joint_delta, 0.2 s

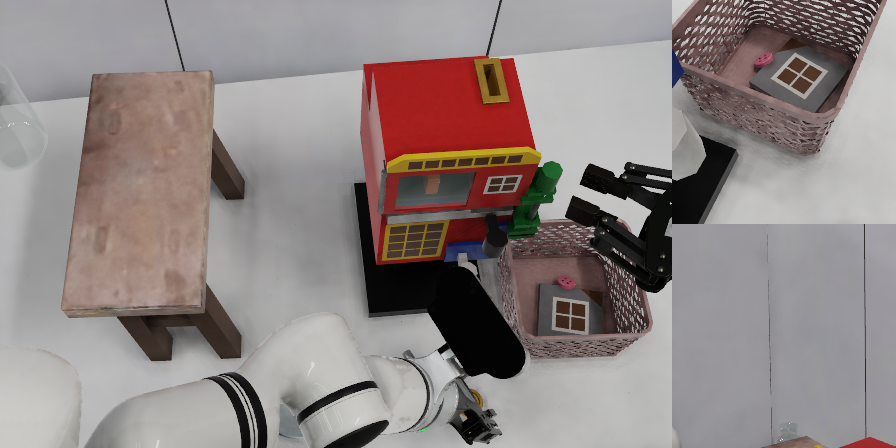R joints 8 63 -145 -93 31 -44 21, 359 -131 355, 60 80 -7, 80 -60 1, 24. L joints -60 -117 157 57 -56 -29 -5, 311 -80 42, 19 -46 -87, -92 -39 1, 43. Camera 109 81 834, 46 -6 -88, -12 -99 0

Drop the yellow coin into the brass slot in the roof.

R442515541375534612417499 L502470504439470529543501
